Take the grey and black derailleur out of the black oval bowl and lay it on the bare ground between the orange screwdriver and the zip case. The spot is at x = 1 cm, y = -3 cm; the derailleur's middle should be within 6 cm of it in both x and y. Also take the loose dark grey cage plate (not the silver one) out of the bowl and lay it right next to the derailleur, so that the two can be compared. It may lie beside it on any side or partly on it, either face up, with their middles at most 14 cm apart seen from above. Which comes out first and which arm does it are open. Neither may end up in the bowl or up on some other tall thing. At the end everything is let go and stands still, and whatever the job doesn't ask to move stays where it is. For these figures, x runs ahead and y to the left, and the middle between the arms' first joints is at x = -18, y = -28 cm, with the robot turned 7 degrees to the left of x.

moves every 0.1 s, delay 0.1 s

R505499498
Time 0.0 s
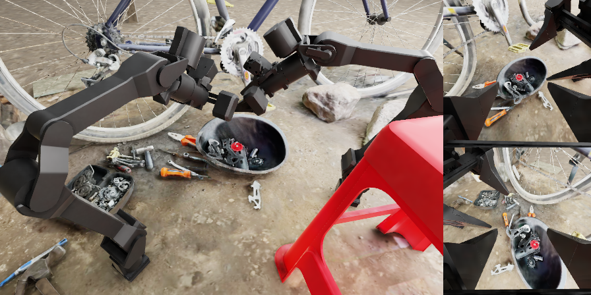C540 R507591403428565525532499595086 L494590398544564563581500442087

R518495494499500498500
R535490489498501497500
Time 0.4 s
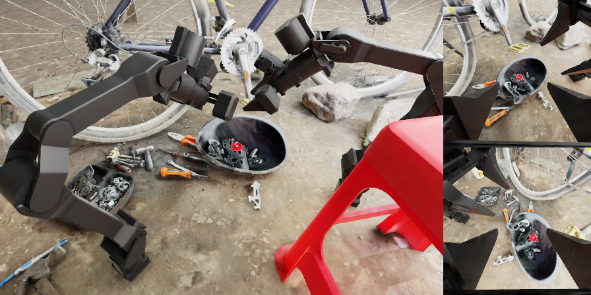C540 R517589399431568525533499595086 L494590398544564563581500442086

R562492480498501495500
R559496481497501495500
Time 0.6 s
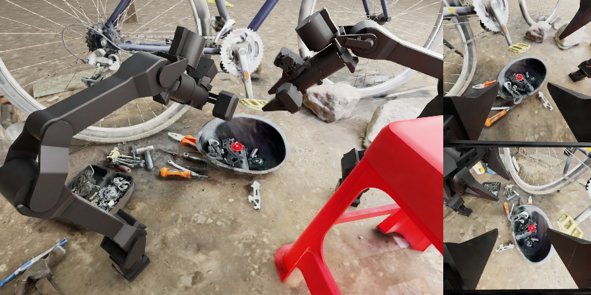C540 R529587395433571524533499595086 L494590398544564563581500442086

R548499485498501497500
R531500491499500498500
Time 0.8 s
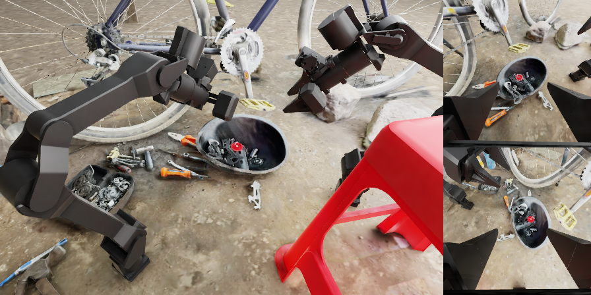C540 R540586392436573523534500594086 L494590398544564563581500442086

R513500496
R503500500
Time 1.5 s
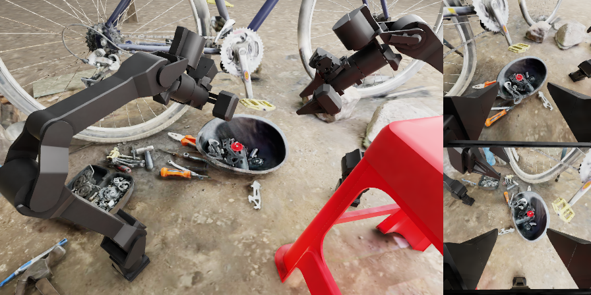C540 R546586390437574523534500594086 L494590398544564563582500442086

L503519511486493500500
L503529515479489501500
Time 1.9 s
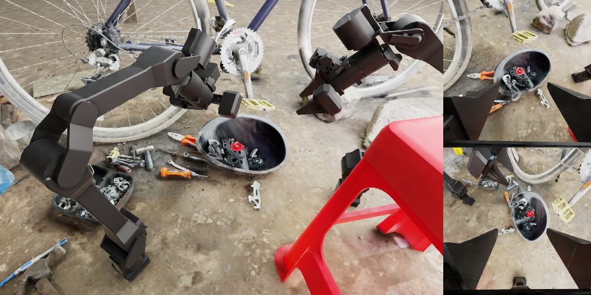C540 R546586390436574523534500594086 L494599403536577552588490454086

L498545518470479503500
L496547515471478504500
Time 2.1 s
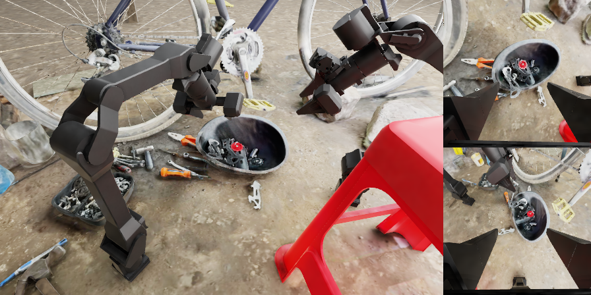C540 R546586390436574523534500594086 L494608406528588540594484469086

L494546512472478504500
L494542509475479504500
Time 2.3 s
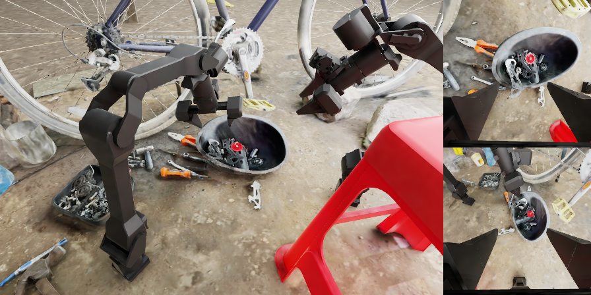C540 R546586390436574523534500594086 L493617409519595525598483488086

L494535506479482505500
L495527503484486505500
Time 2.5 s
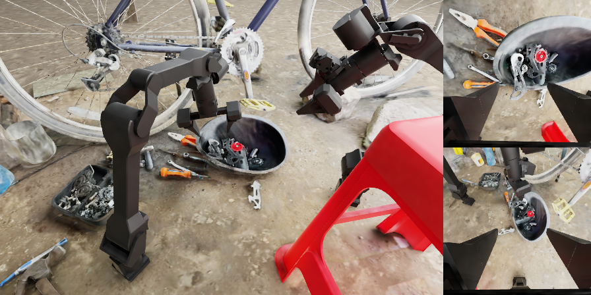C540 R546586390436574523534500594086 L491625411513599511599486504086

L496516501490491503500
L499506501496496501500
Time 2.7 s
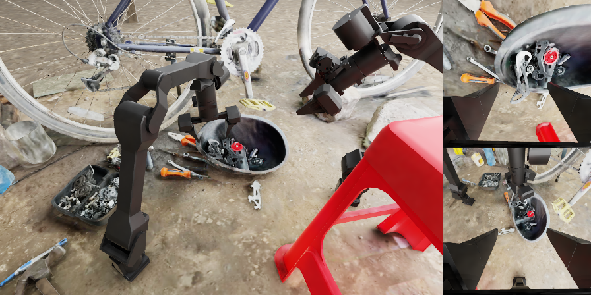C540 R546586390436574523534500594086 L490630411509600502599491514086

hold
hold
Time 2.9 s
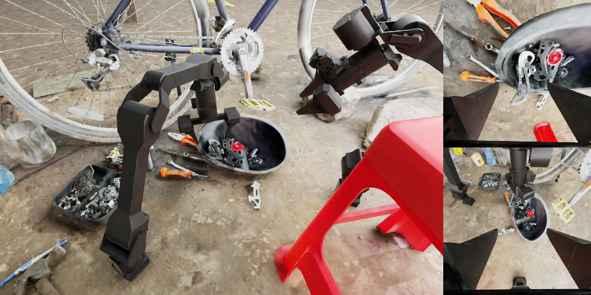C540 R546586390436574523534500594086 L490631411508600500598492516086

hold
hold
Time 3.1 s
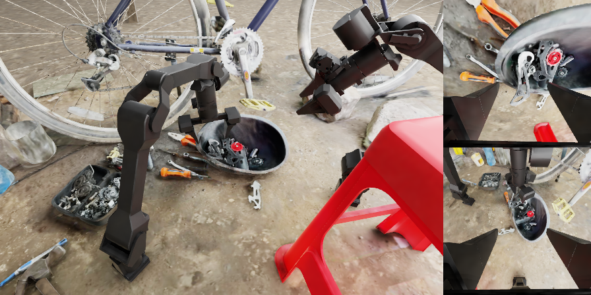C540 R546586390436574523534500594086 L490631411508600500598492516086

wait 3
L501504499500500501461
L501508499500501501461
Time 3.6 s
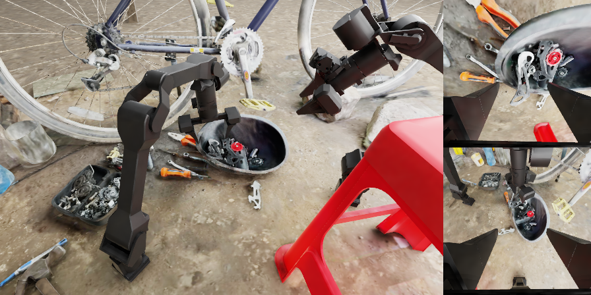C540 R546586390436574523534500594086 L490631411508600500598492516079

L501510499500501501476
L501509500500501502500
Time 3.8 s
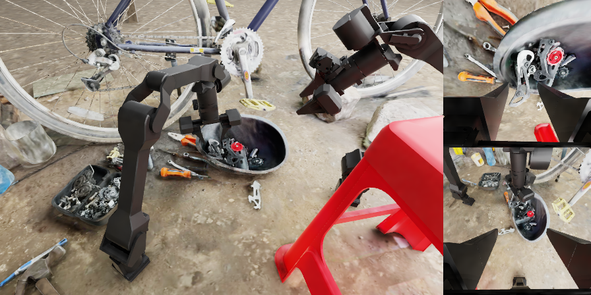C540 R546586390436574523534500594086 L491633411508600500598492516045

L502508499500500502508
L501508499
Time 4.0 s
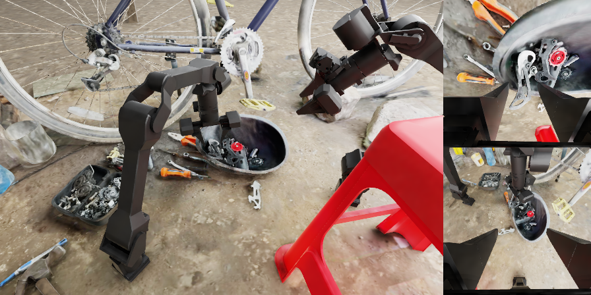C540 R546586390436574523534500594086 L491635411506600500599494515048

L501507500500500501500
L501506500
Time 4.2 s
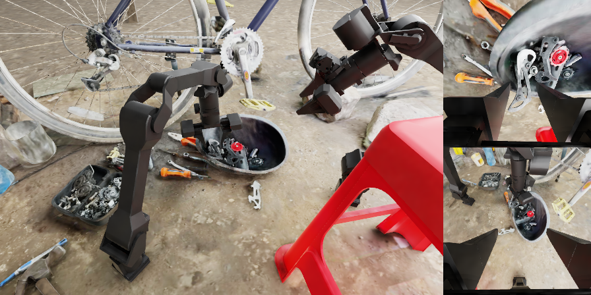C540 R546586390436574523534500594086 L491636410506600500599494515046

L501505500500501501500
L500504500
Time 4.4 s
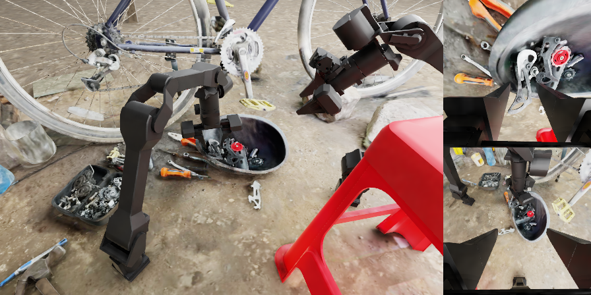C540 R546586390436574523534500594086 L491637410505600500599495515046

L500504500
L501504500
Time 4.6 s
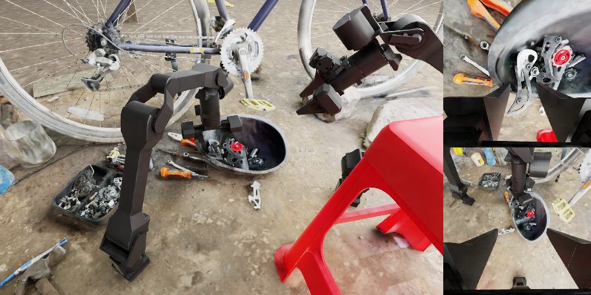C540 R546586390436574523534500594086 L491638410505600500599495515046

L501504500
L500504500
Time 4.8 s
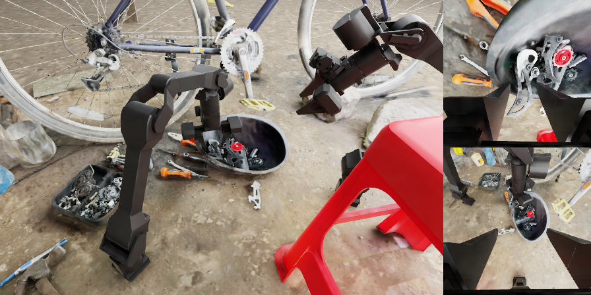C540 R546586390436574523534500594086 L491639410505600500599495515046

L501505500
L501505500
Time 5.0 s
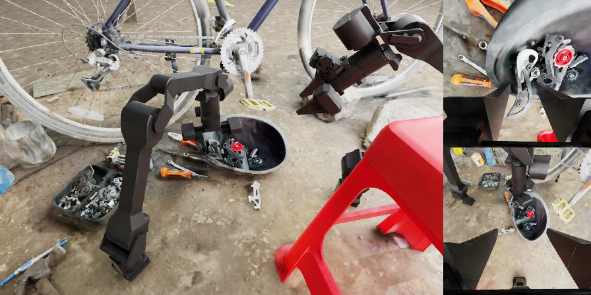C540 R546586390436574523534500594086 L491640410505600500599495515046

L501505500
L500505500
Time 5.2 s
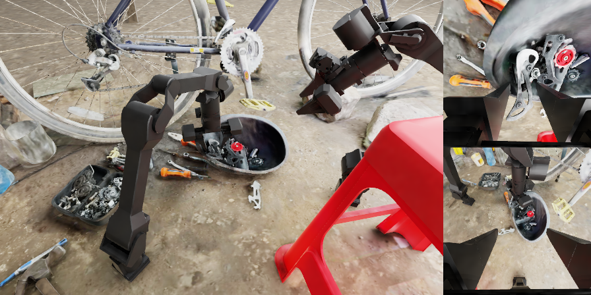C540 R546586390436574523534500594086 L491641410505600500599495515046

L500505500
L500504500
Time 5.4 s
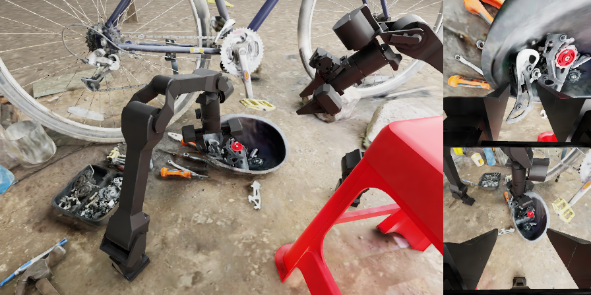C540 R546586390436574523534500594086 L491641410505600500599495515046

hold
hold
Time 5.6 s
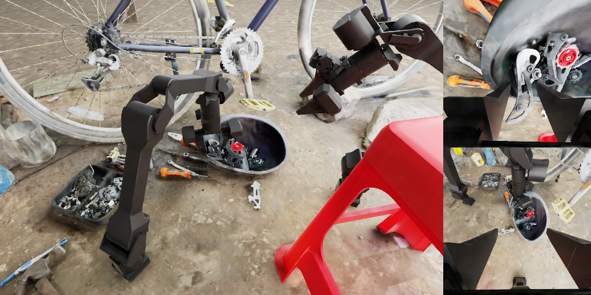C540 R546586390436574523534500594086 L491642410505600500599495515046

hold
hold
L500500500500500500460
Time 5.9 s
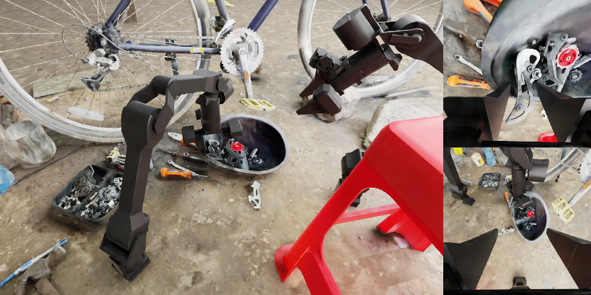C540 R546586390436574523534500594086 L491642410505600500599495515046

L500500499499500500460
L500500500500500500468
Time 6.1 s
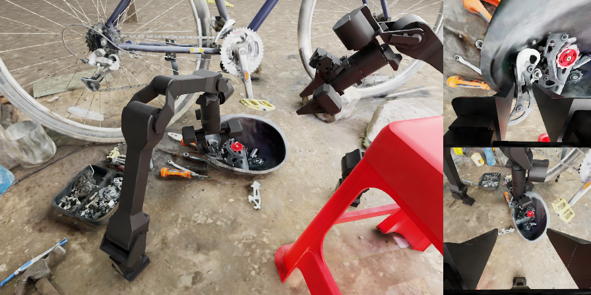C540 R546586390436574523534500594086 L491642410505600500599496515028

L500500500500500500476
L500499500500500500476
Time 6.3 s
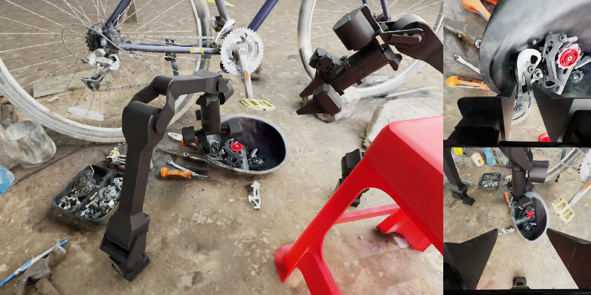C540 R546586390436574523534500594086 L491643410504600499599496515025

L500498500500500500476
hold
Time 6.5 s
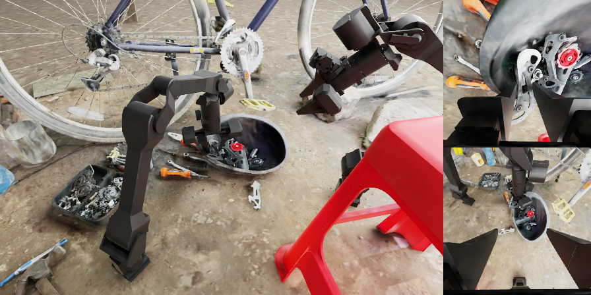C540 R546586390436574523534500594086 L491642410504600499599496515025

hold
hold
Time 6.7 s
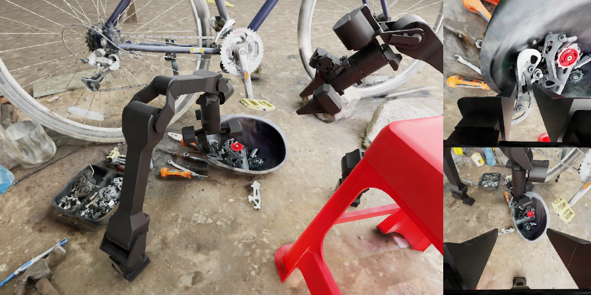C540 R546586390436574523534500594086 L491642410504600499599496515025

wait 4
L500494500
L500488500
L500485500
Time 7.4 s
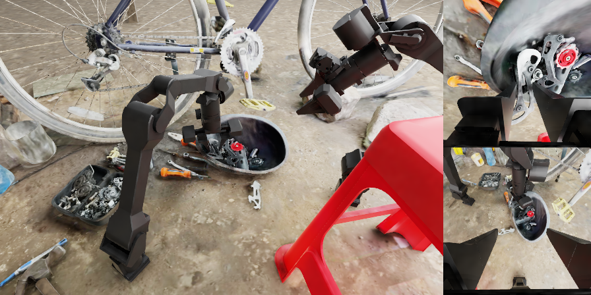C540 R546586390436574523534500594086 L492641410504600499599496515024

L500488500
L499487500501499500490
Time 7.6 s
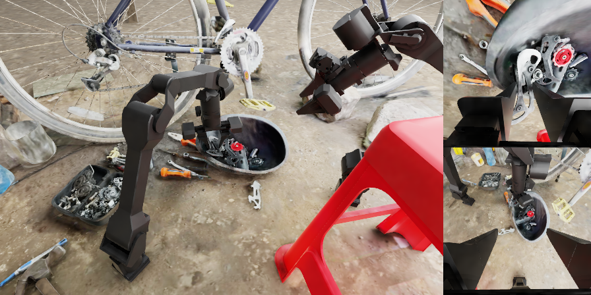C540 R546586390436574523534500594086 L491638410504600499599496515024

L499486499
L499485499
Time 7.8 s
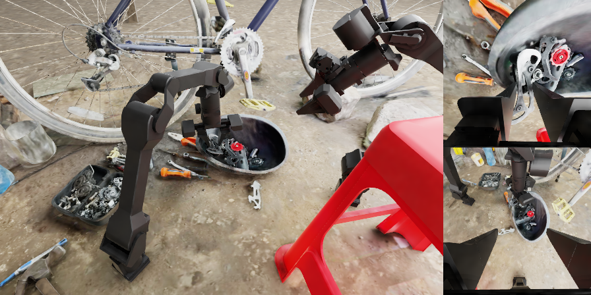C540 R546586390436574523534500594086 L491636410504600500599496515024

L498485498501500499490
L498485498
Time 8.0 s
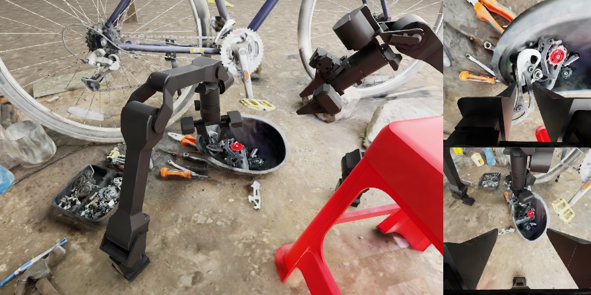C540 R546586390436574523534500594086 L491633410504600500599496515024

L500485499
L498486498501499500490
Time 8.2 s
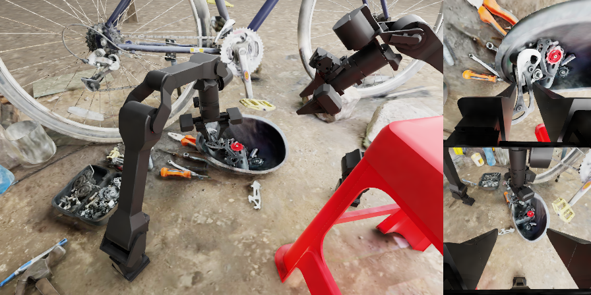C540 R546586390436574523534500594086 L491630410505600501599495516024

L495487496
L494488495501499500490
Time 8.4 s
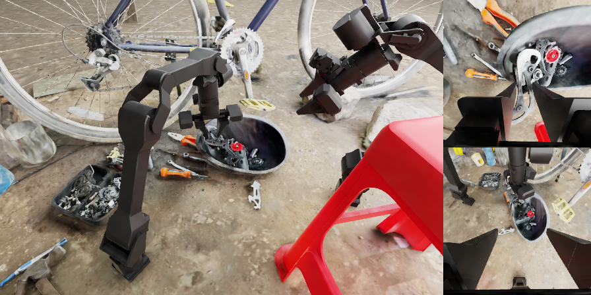C540 R546586390436574523534500594086 L490627410505600501599495516024

L494487495502499500490
L494487495
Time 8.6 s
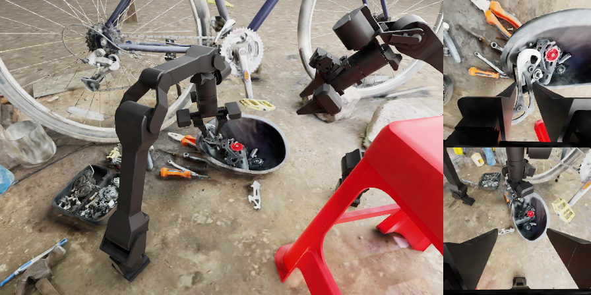C540 R546586390436574523534500594086 L489624409505600502598494517024

L494487495501499499490
L495490496
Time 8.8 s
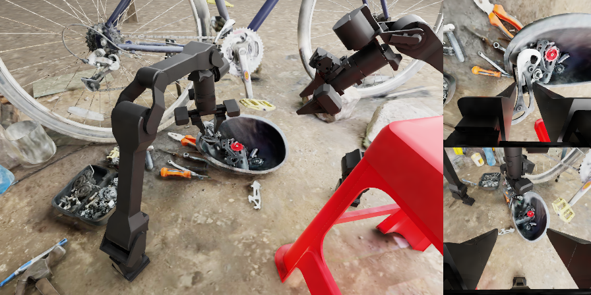C540 R546586390436574523534500594086 L488622408505600504598494517024

L498495498
hold
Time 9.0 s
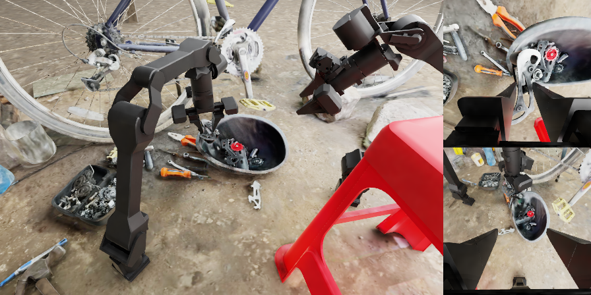C540 R546586390436574523534500594086 L487620407506600504598493518024

hold
hold
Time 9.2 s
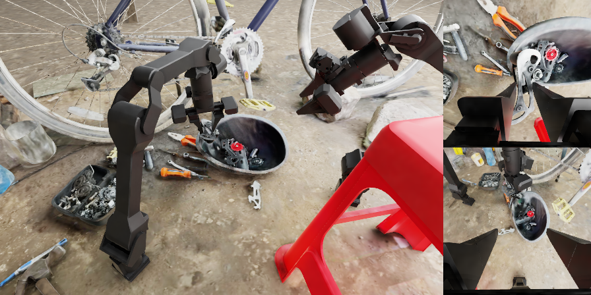C540 R546586390436574523534500594086 L487620407506600504598493518024

hold
L498500500
L494501499501499500490
L489501498502498499490
L483502496502498499490
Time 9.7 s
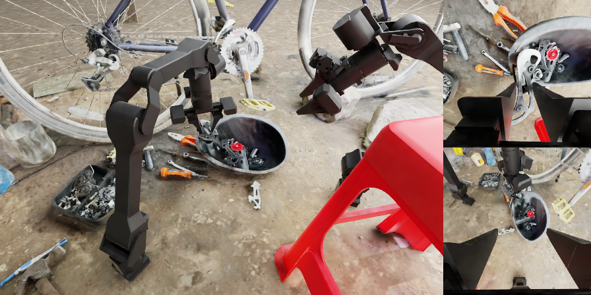C540 R546586390436574523534500594086 L485620407506600505598493519024

L478502494503497498490
L473505492503497498490
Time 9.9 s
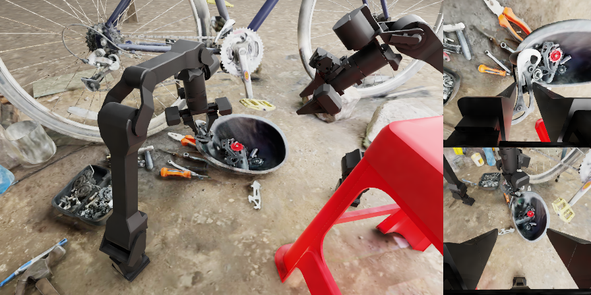C540 R546586390436574523534500594086 L482620406507600506598492521024

L471507489504497497490
L469509486504497498490
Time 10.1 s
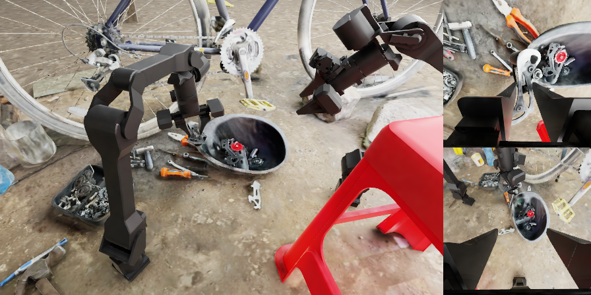C540 R546586390436574523534500594086 L476621404509599509597490523024

L468512483505496498490
L467515481505496498490
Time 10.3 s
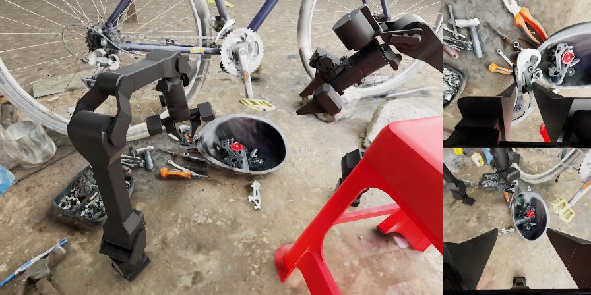C540 R546586390436574523534500594086 L469623401510599512596487525024

L468518478506496498490
L471520476506495498490
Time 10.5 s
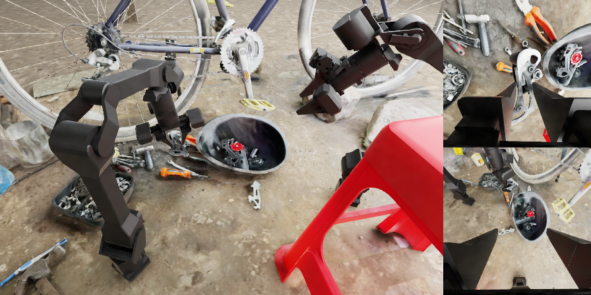C540 R546586390436574523534500594086 L463626397511598516595485527024

L473523475505496498490
L476524475505496499490
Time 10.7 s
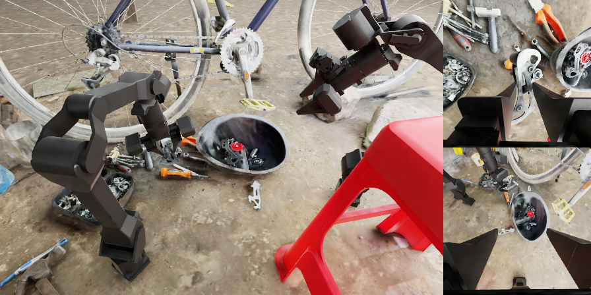C540 R546586390436574523534500594086 L457630392512597520594482530024

L479525476506496499490
L482525477505497500490
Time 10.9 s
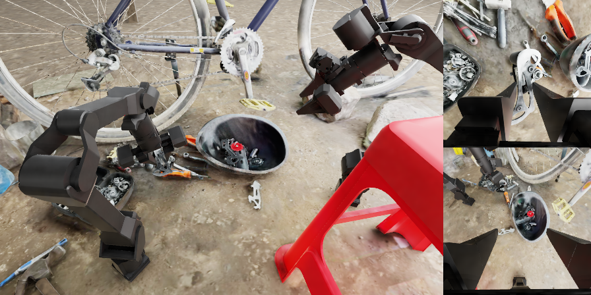C540 R546586390436574523534500594086 L452635387512596524593480532024

L485523479505497500490
L488520482504497500490
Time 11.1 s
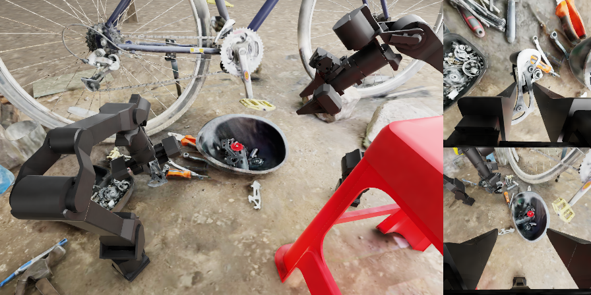C540 R546586390436574523534500594086 L448639382512595528592479533024

L491518485503498500490
L494513490503498500490
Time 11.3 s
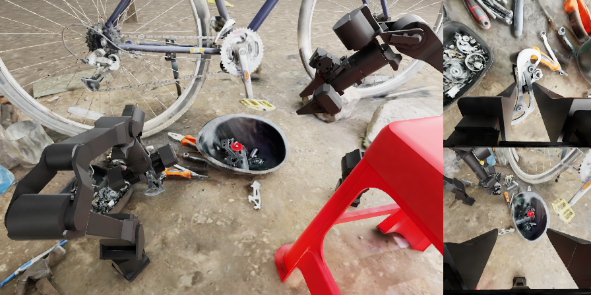C540 R546586390436574523534500594086 L446643379511595530591478535024

L497508494
L499503498
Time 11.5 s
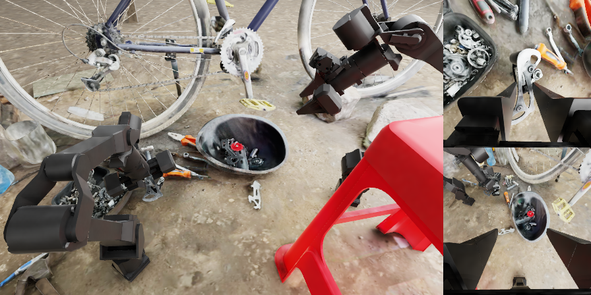C540 R546586390436574523534500594086 L445646377511594532591478535024

hold
hold
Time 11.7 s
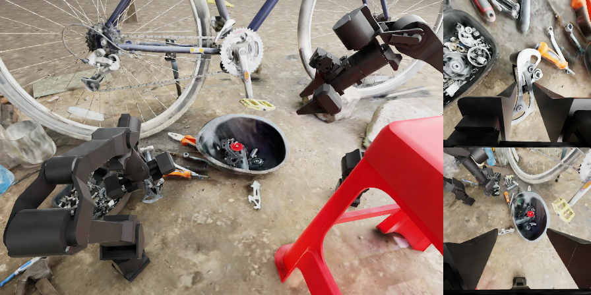C540 R546586390436574523534500594086 L445646376511594533591477535024

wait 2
L500502500
L500504500
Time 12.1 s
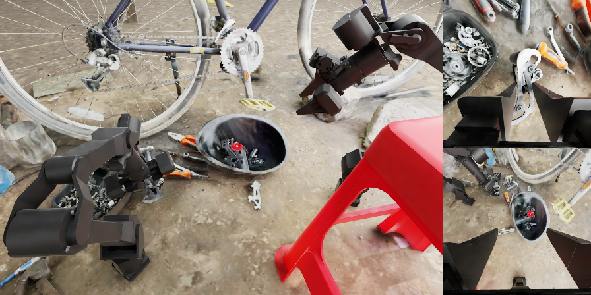C540 R546586390436574523534500594086 L445646376511594533591477535024

L500505500
L500505500
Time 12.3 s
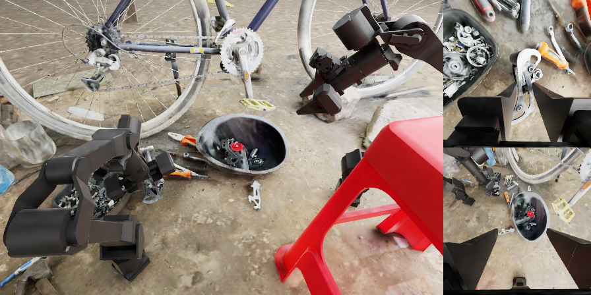C540 R546586390436574523534500594086 L445647376511594533591477535024

L500504500
L500505500
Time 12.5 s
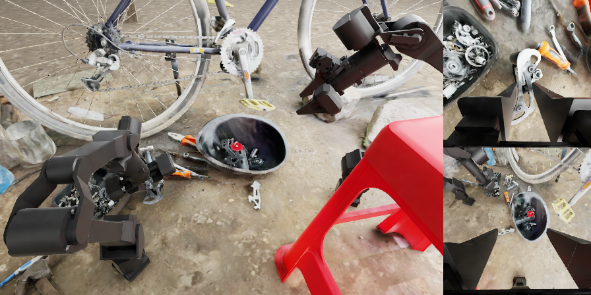C540 R546586390436574523534500594086 L445648376511594533591477535024

L500505500
L500504500
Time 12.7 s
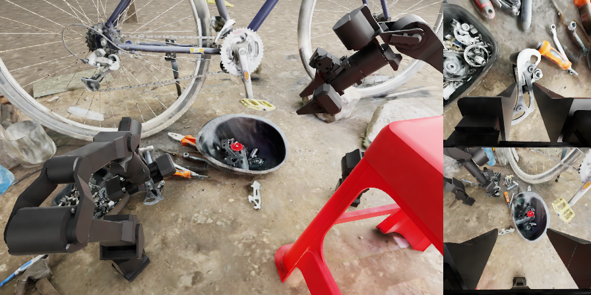C540 R546586390436574523534500594086 L445649376511594533591477535024

L500504500
L500505500
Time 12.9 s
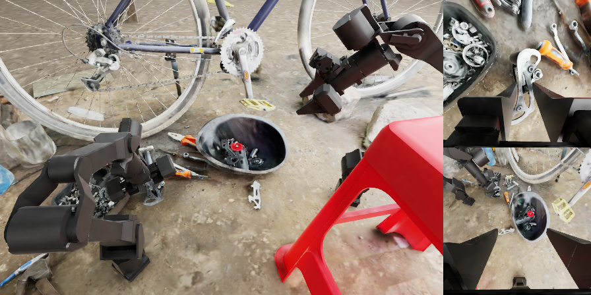C540 R546586390436574523534500594086 L445650376511594533591477535024

L500505500
L500504500
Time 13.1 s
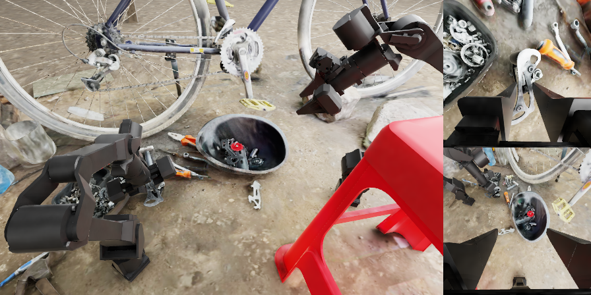C540 R546586390436574523534500594086 L445651376511594533591477535024

hold
hold
